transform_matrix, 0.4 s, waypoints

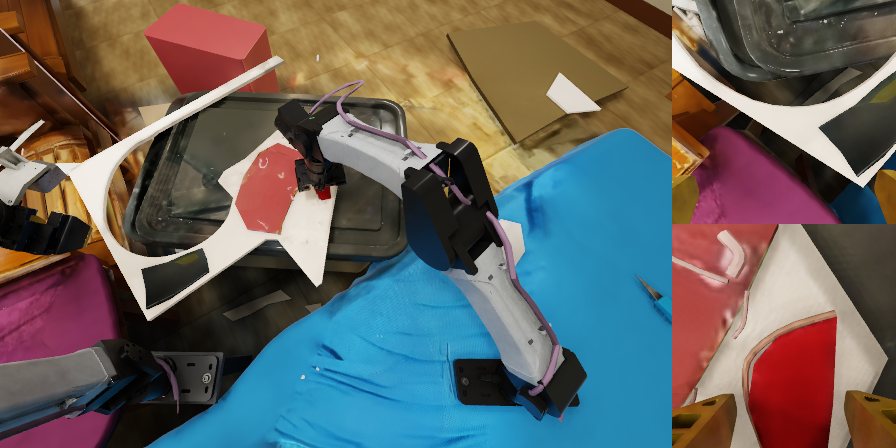R 422 40 -8, 23 3 -97, 20 -98 2, 56. L 228 468 146, 24 -7 -97, -23 -97 2, 90. Camera 53 -1 574, 40 1 -91, 1 -100 0
right matrix: 0.951 0.203 0.233 0.422 0.201 -0.979 0.032 0.040 0.235 0.017 -0.972 -0.008; gripper: 0.056
left matrix: 0.942 -0.235 0.240 0.228 -0.224 -0.972 -0.073 0.468 0.250 0.016 -0.968 0.146; gripper: 0.090

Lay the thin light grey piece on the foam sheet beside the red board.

right matrix: 0.950 0.204 0.235 0.421 0.201 -0.979 0.037 0.038 0.238 0.012 -0.971 0.026
left matrix: 0.942 -0.235 0.240 0.228 -0.224 -0.972 -0.073 0.468 0.250 0.015 -0.968 0.146
